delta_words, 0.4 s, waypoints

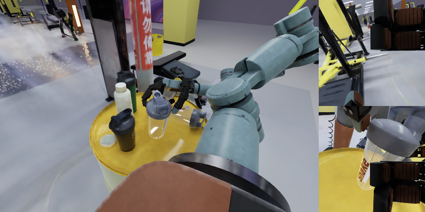R 11 346 440, -20 67 -71, 92 -13 -38, 86, tips -68 -59 116, -101 -165 116, -73 -168 115, -14 -82 62, 5 -92 52. L -495 711 -211, -88 46 11, 17 9 98, 147, tips -81 47 121, -118 210 87, -92 222 82, -12 82 61, 8 92 53. Base. Head -61 38. Camera 532, 0 60 80, 100 0 0

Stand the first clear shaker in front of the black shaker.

R right 5 down 30 near 9 tipnear 9 cw 3 tipright 4 close 49t500501500i500500500m500500500r500500500l500500500 L right 0r500500500 B500500500
